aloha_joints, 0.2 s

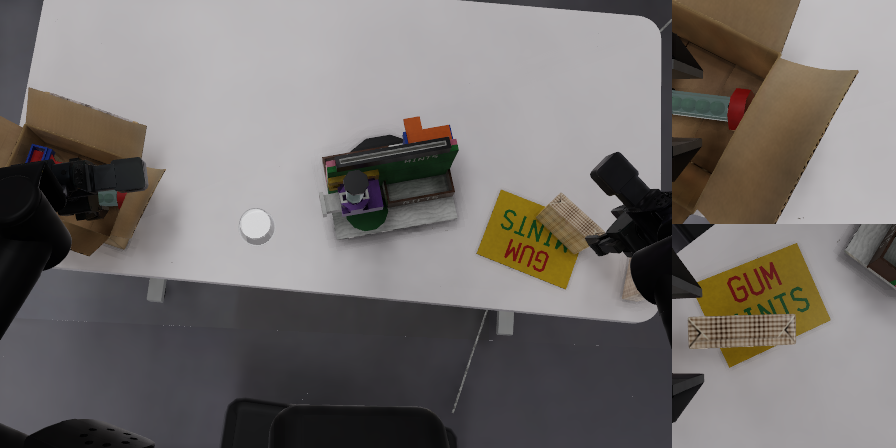R joints -32 -51 39 -84 -2 49 58, 474 -379 150, 16 20 -97, 79 -61 0, 57. L joints -18 59 -35 -84 -16 24 -57, 425 465 116, 18 -2 -98, -95 -27 -17, 47. Camera 130 17 1420, 22 3 -97, 14 -99 0
[-0.322, 1.036, -0.609, -1.460, -0.285, 0.416, -1.003, 0.44, -0.552, -0.882, 0.678, -1.470, -0.028, 0.864, 1.013, 0.54]

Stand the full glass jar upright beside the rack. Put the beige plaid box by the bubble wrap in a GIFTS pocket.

[-0.385, 0.997, -0.664, -1.387, -0.343, 0.378, -1.035, 0.43, -0.552, -0.882, 0.678, -1.470, -0.028, 0.864, 1.013, 0.52]
